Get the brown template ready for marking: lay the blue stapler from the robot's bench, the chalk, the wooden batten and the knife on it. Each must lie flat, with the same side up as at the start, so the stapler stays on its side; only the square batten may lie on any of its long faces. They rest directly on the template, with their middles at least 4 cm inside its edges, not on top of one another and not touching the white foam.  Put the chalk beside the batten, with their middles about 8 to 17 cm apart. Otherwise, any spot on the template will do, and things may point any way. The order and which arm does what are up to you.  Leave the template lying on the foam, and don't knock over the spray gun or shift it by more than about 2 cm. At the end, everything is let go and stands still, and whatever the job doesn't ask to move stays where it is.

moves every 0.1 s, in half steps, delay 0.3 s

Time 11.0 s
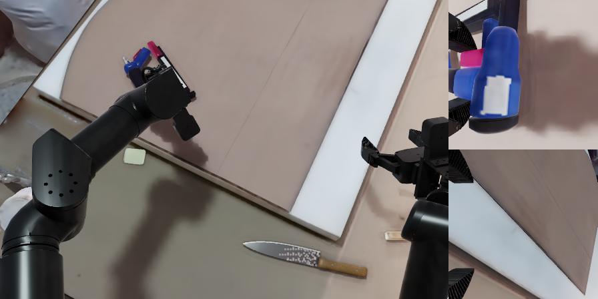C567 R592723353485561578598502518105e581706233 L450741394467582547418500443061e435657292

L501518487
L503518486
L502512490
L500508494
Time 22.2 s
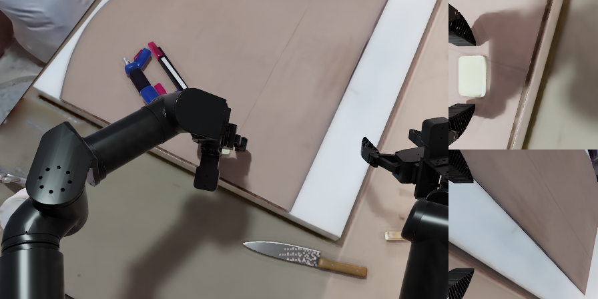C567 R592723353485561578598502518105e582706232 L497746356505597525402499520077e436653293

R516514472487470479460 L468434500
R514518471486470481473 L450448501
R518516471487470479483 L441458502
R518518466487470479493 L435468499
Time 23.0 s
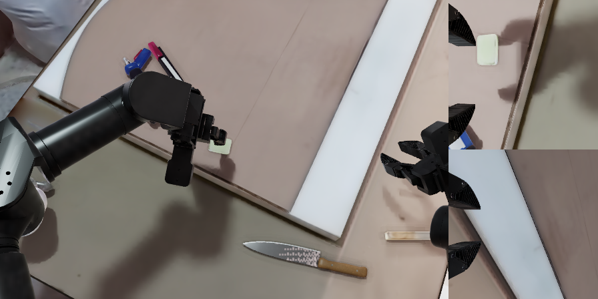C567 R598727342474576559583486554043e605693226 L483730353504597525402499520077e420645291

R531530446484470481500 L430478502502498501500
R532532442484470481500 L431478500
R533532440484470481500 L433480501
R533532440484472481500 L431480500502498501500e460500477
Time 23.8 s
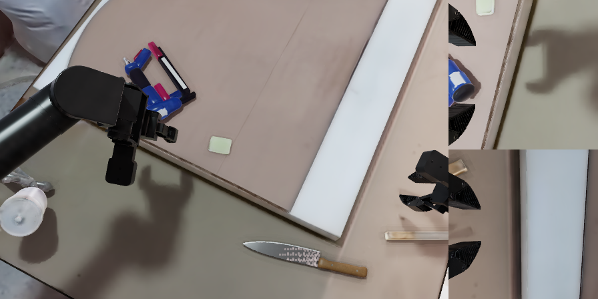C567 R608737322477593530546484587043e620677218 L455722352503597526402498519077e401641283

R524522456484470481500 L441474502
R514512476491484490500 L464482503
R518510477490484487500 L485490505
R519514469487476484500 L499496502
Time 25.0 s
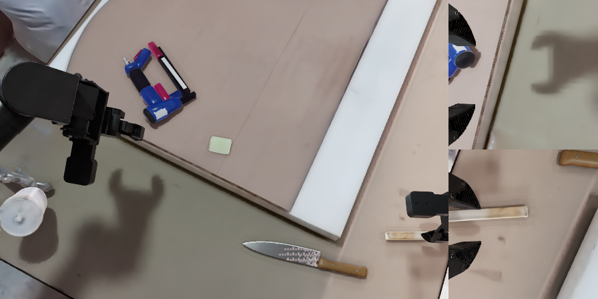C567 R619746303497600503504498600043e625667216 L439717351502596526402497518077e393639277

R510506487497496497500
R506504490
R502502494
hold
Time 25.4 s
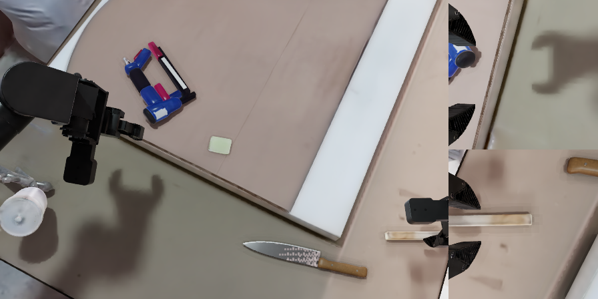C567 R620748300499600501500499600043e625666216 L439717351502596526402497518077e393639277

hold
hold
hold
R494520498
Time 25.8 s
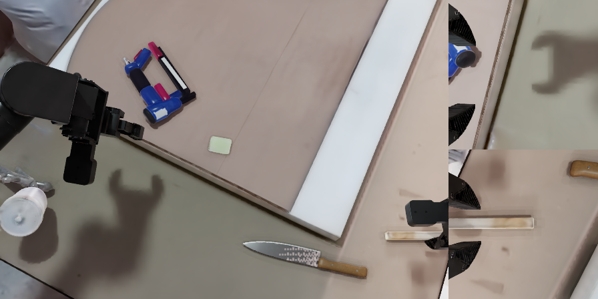C567 R621748300499600500500500600043e625666215 L439717351502596526402497518077e393639277

R487538495
R486546492
R492544494
R497532497
R496524498
R500512500498500499463
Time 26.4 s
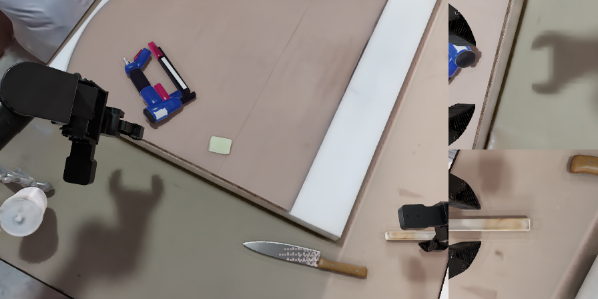C567 R619754299500600501500499600043e624668215 L439717351502596526402497518077e393639277

R497506501498500499463
R498500504500500500473
R497500501500500500490
R498500499500500500490
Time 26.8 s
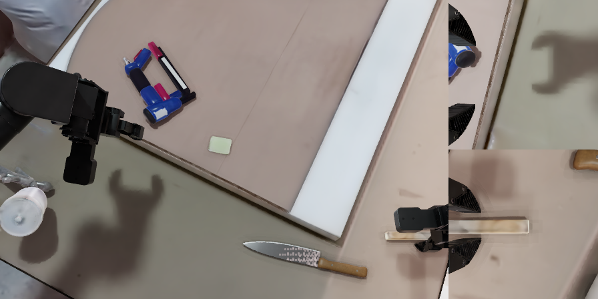C567 R619758298500600500500500600026e623671216 L439717351502596526402497518077e393639277

R498500499500500500490
R500480500
R500458500
R503428503
R501410503
R502440505
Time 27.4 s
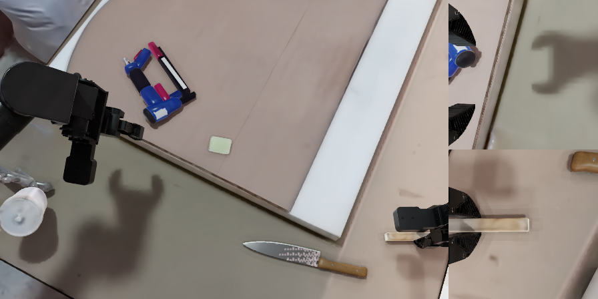C567 R619756298500600499500501600017e624670216 L439717351502596526402497518077e393639277

R502478505
hold
hold
hold
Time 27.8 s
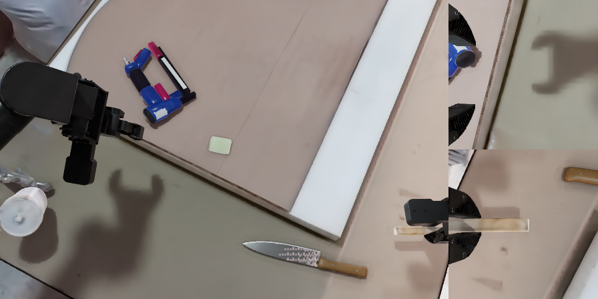C567 R619744299501600500500500600017e626664215 L439717351502596526402497518077e393639277

R476490512500496500490
R453480526500490500490
R437478537501482503490
R438480540504478502490
R438484540502478501490
R437486537502478501490
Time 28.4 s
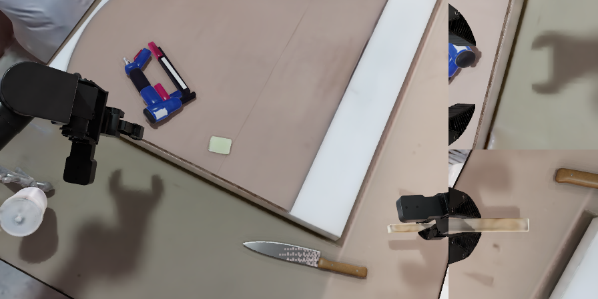C567 R613741301501600499495501600017e625667218 L439717351502596526402497518077e393639277

R437488539502478501490e486506544
R439490538500480500490e487502549
R439490538500480500490
R439492538502480501490
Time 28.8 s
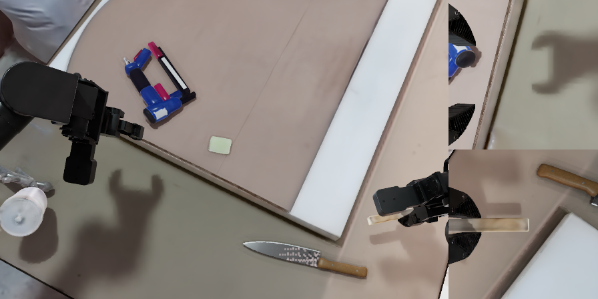C567 R601738309500600500479501598017e621672225 L439717351502596526402497518077e393639277

R439492538502480501490
R439494538500482500490e477498551
R437494539500482500490e479492552
R439492538500482500490
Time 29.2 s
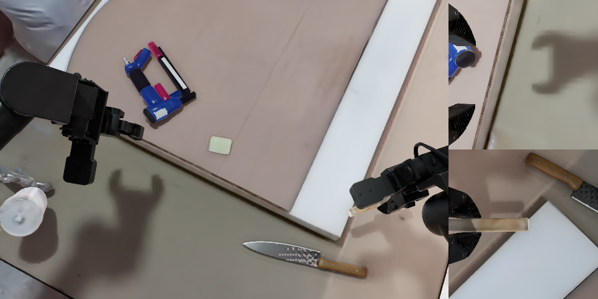C567 R589737316500600500465500594017e617674235 L439717351502596526402497518077e393639277

R437494537502482501490
R440496536502482501490
R440498536500482500490e471486551
R439498538500482500490e470478552
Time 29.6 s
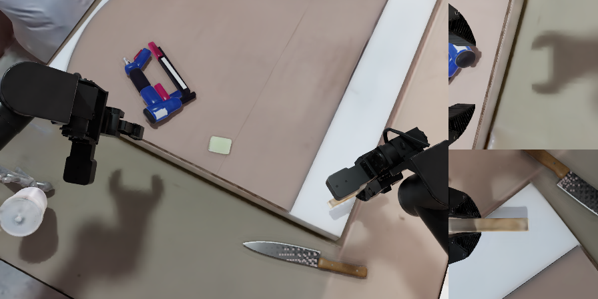C567 R576736323500600499453500589017e611674245 L439717351502596526402497518077e393639277

R442498537501480498490
R438500535501480498490
R440500536500480500490
R439500538500480500490e458478550
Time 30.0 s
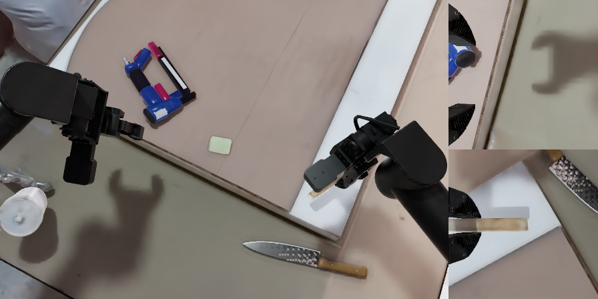C567 R564736330500600500442500582017e605673255 L439717351502596526402497518077e393639277

R439502538500482500490e456472549
R442502537501480498490
R440504536500478500490
R440504536500476500490
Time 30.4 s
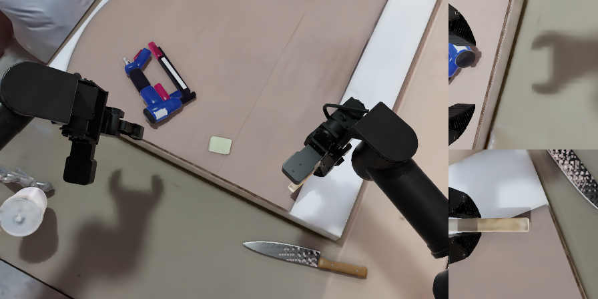C567 R551736337500600500431500572017e595671264 L439717351502596526402497518077e393639277

R443508535500476500490
R448508533500480500490
R467506523501486498490e455474525
R475508518501494498490e465478518
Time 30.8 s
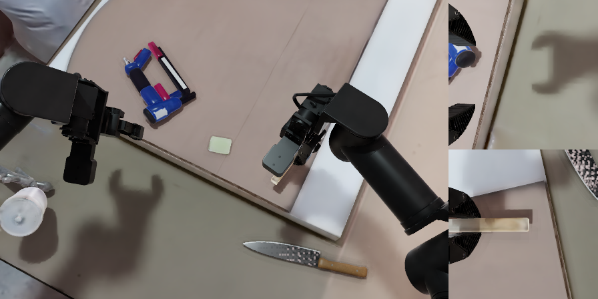C567 R539737344500600499420500560017e584667273 L439717351502596526402497518077e393639277

R481510516
R475512514500498500490
R480510511
R487506510
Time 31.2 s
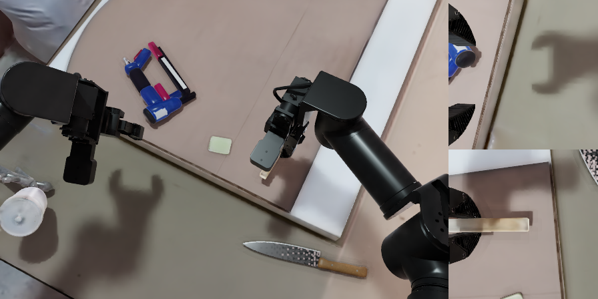C567 R532739348500600500415500553017e574663278 L439717351502596526402497518077e393639277

R493510506
R497512501
R501516498
R500514500
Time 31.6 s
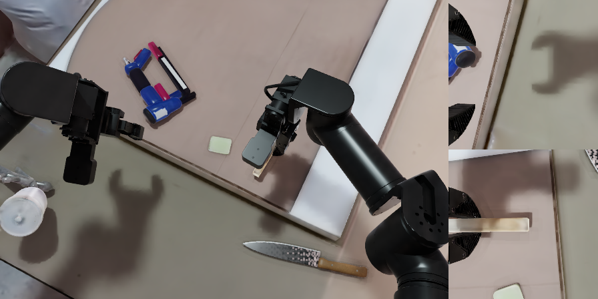C567 R528741351500600500415500552017e567662280 L439717351502596526402497518077e393639277

R500512500
R500510500
R499506497500498500526
R499504497500498500526
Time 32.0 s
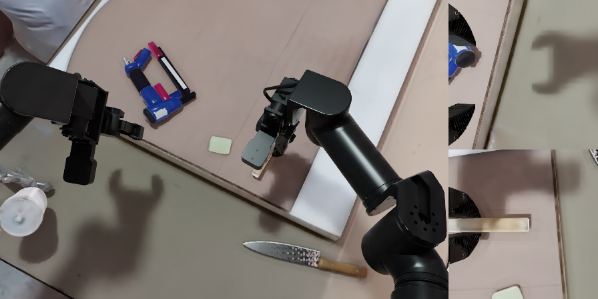C567 R528743351500600500415500552017e566663280 L439717351502596526402497518077e393639277

R498502499500500500521
R500504500500500500508
R500504500
R501502498
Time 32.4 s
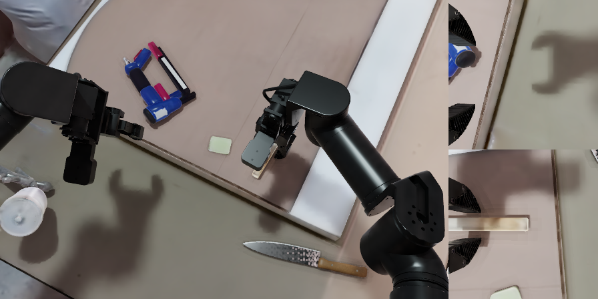C567 R528744351500600500414500552037e565663280 L439717351502596526402497518077e393639277

hold
hold
hold
hold
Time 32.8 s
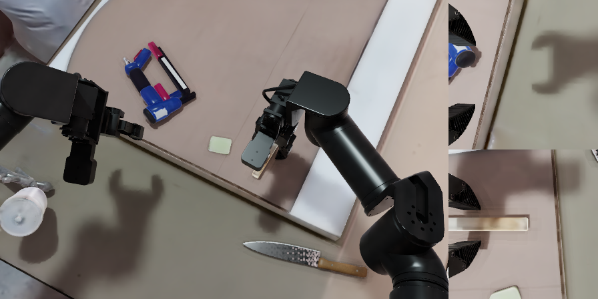C567 R527744351500600500414500551042e565663280 L439717351502596526402497518077e393639277

hold
hold
hold
hold
R500472500
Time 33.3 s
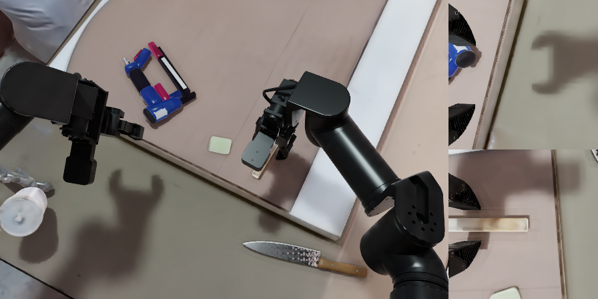C567 R528744351500600500414500552042e566663280 L439717351502596526402497518077e393639277

R500444500
R502434490501500503505
R510438476500502504505
R520464456498508514500
R525486443496514520500
R535502436493520523500e602514447
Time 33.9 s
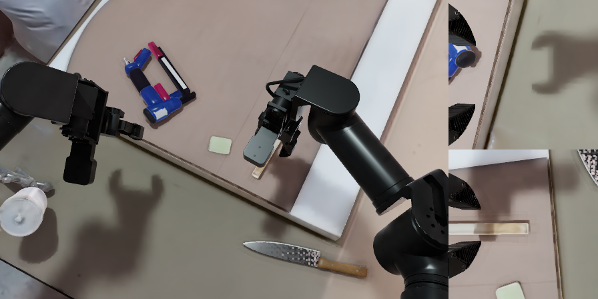C567 R529735349500600499415500552044e573662279 L439717351502596526402497518077e393639277

R531502435491520527500e595510442
R539506436490522524500
R537508437489524526500
R536506439492524525500
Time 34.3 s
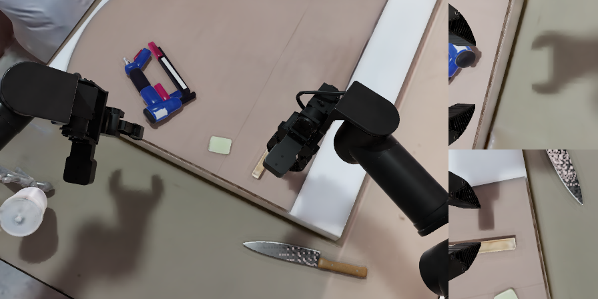C567 R534731339487599497421491561046e589664271 L439717351502596526402497518077e393639277

R538506440491526522500
R537506437489526521500
R538506440490526520500
R538506440490528520500
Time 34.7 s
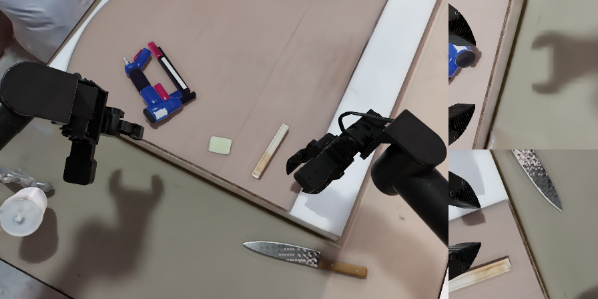C567 R542732327469595495435483574046e606667258 L439717351502596526402497518077e393639277

R538508438491530518500
R540510439491530516500
R538510438489530517500
R541512437489530517500
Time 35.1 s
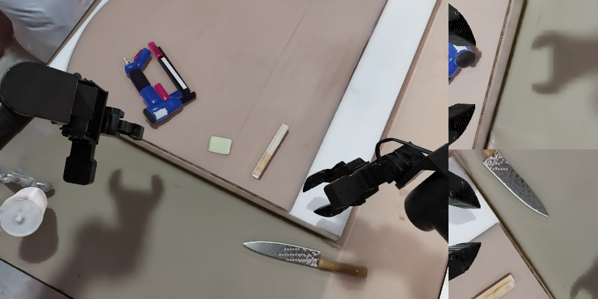C567 R550733314452588497457480588046e619665240 L439717351502596526402497518077e393639277

R541514437488532514500
R526510459493518508500
R524514458493518508500
R526514448488528513500
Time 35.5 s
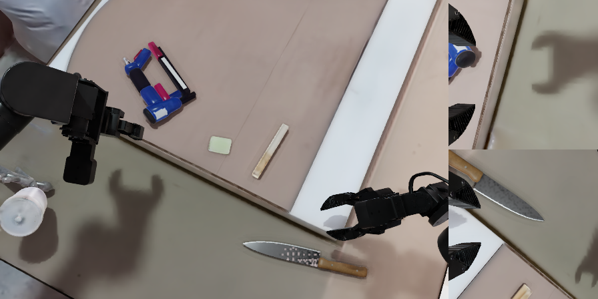C567 R558735302441581503481482597046e626658225 L439717351502596526402497518077e393639277

R527516455489520506500
R519516458490516509500
R517514459491522511500
R524520456488520508500
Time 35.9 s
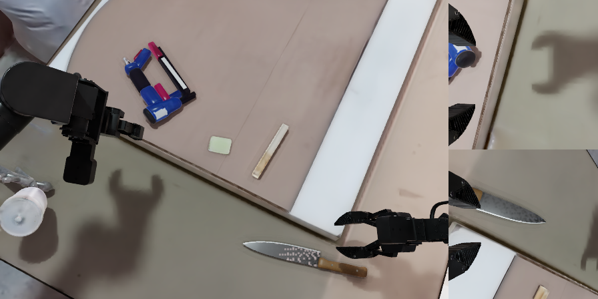C567 R564737294437577509499488599046e629650215 L439717351502596526402497518077e393639277

R513518462491514507500
R509518473494510504500
R508518475495508502500
R506512481497508503500
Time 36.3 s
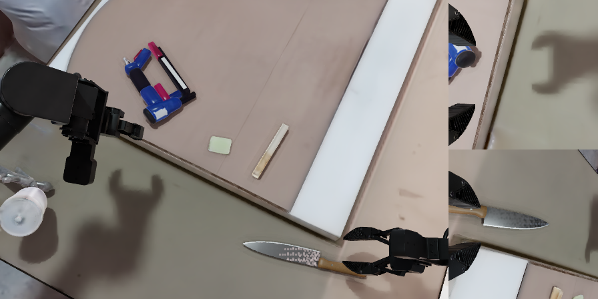C567 R568740287434574513512494599046e630645210 L439717351502596526402497518077e393639277

R502510484497506503500
R502508486497504503500
R501508487497504503500
R505508487497506503500
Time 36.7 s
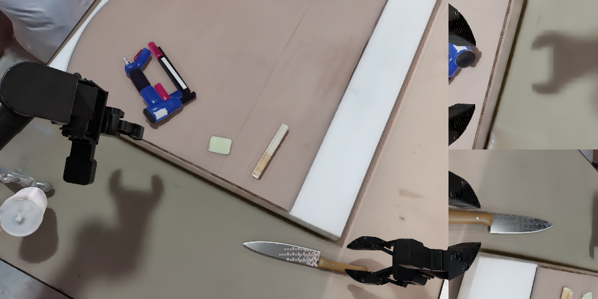C567 R569743282433573515518497598046e630643209 L439717351502596526402497518077e393639277

R503508488497506503500
R503506493
hold
hold
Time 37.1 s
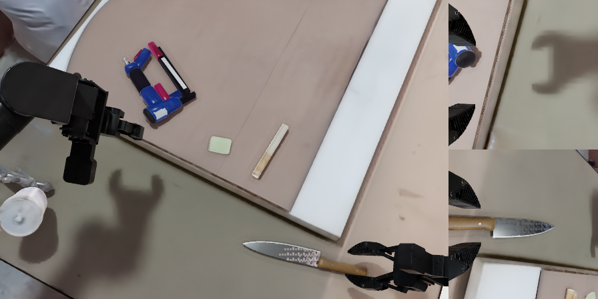C567 R570744280432572515520499598046e631643208 L439717351502596526402497518077e393639277

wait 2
R485518505
R471538508
R462546504
R464544505
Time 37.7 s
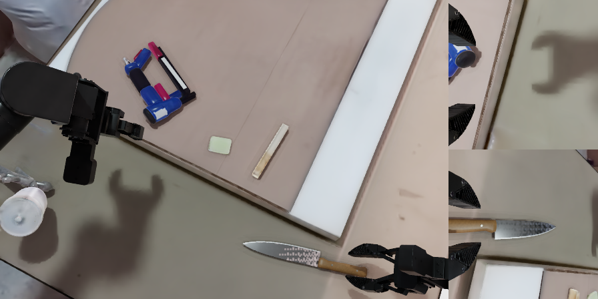C567 R570745280432572516522500598046e630643208 L439717351502596526402497518077e393639277

R472534504
R480524502
R490512503500500500462
R496504500500500500462
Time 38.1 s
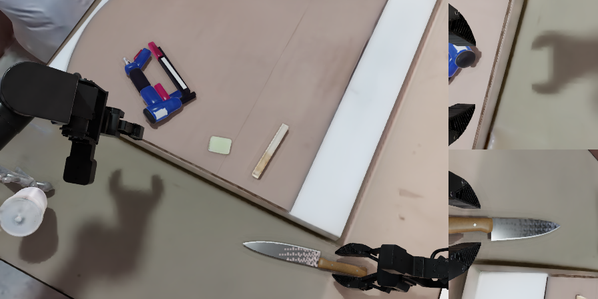C567 R564754281432572516522500597046e630650211 L439717351502596526402497518077e393639277

R498502499500500500472
R498502499500500500486
R498502499500500500486
R498502499500500500486
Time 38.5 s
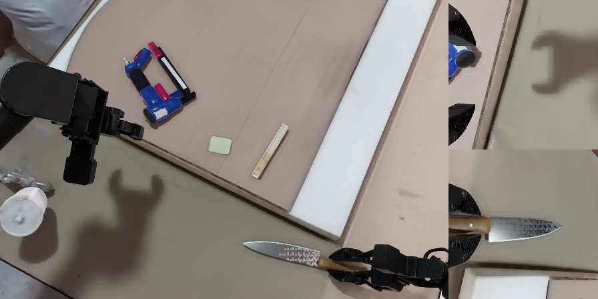C567 R562756281432572516522500597024e629652212 L439717351502596526402497518077e393639277

R498480499
R498460499
R498426504
R500404506
R499434508
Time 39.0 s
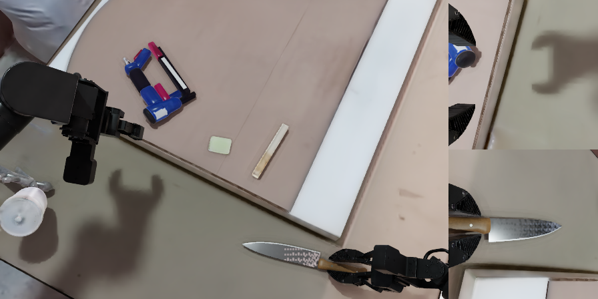C567 R562754280432572515523501597024e630651211 L439717351502596526402497518077e393639277

R499476508
R499496502
R499496502
R499496502
